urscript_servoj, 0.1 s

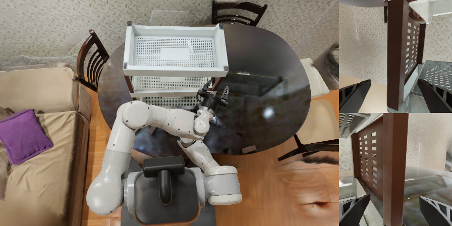R joints -90 -72 57 -85 15 -14 -68, 466 -279 105, 80 -60 -2, -60 -80 0, 66. L joints -13 -107 31 -89 78 28 -70, 465 -285 386, 88 -48 0, 47 88 7, 66. Camera -17 -11 1259, 37 -3 -93, -7 -100 0
servoj([-1.5625, -1.2621, 0.9920, -1.4796, 0.2699, -0.2513, -1.1912]) # right
rq_move(45) # right
servoj([-0.2182, -1.8590, 0.5329, -1.5460, 1.3623, 0.4930, -1.2141]) # left
rq_move(45) # left

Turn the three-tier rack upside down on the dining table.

servoj([-1.5313, -1.2727, 1.0299, -1.4371, 0.2839, -0.2530, -1.1458]) # right
rq_move(44) # right
servoj([-0.1398, -1.8644, 0.5077, -1.4306, 1.3976, 0.4321, -1.1482]) # left
rq_move(43) # left
